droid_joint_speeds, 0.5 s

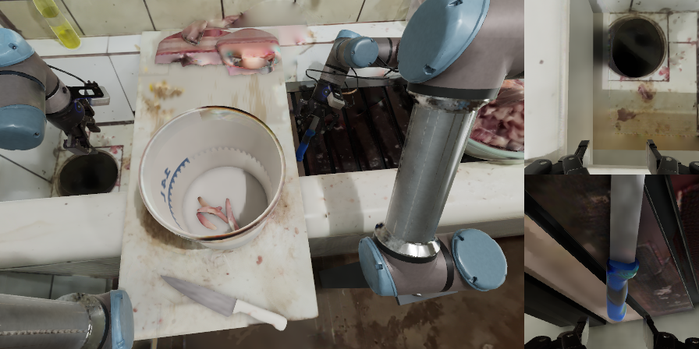R joints 83 -49 96 -93 -69 -159, 467 -268 -45, -61 44 -66, -58 -81 0, 59. L joints -85 -96 -121 -53 91 101, 466 351 87, 0 0 -100, 100 -9 0, 61. Camera 30 12 758, 36 -12 -92, -19 -98 5

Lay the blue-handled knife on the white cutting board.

[0.00, 0.01, 0.01, -0.02, 0.00, 0.00, 0.32, 0.00, 0.00, 0.00, 0.00, 0.00, 0.00, 0.31]
